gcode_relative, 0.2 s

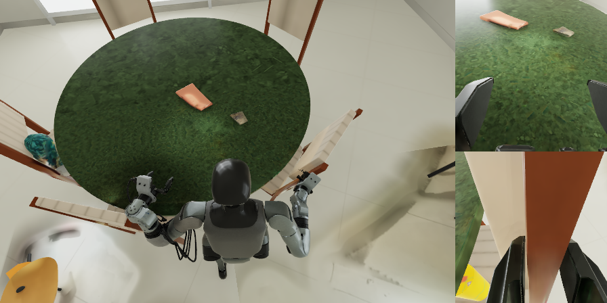R 232 -352 46, 80 -49 -36, -58 -78 -24, 23. L 153 290 220, 91 -32 -28, -31 -95 7, 82. Camera -175 7 1029, 48 3 -88, 1 -100 -2

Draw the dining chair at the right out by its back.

T1 G91 G1 X-9.7 Y-7.2 Z0.2 A-0.1 B-0.5 C0.4 S0.0
